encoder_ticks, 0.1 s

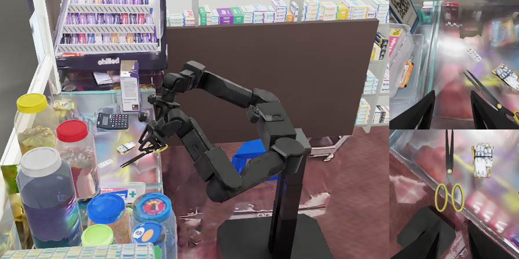R joints -112 15 77 -82 -96 -31 89, 607 17 112, 35 28 -89, 63 -77 1, 35. L joints 100 -35 -66 91 60 49 -87, 688 211 133, 78 -1 -63, 0 -100 0, 47. Torso joints 120. Base. Camera 645 1609 1151, -9 -82 -56, -99 11 0
773,2222,2919,1115,957,1696,3055,35,3190,1649,1298,3079,2731,2604,1055,47,120,0,0,2048

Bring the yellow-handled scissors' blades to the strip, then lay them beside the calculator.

773,2222,2919,1115,957,1696,3055,35,3190,1649,1298,3079,2730,2604,1055,46,120,10,-2,2048
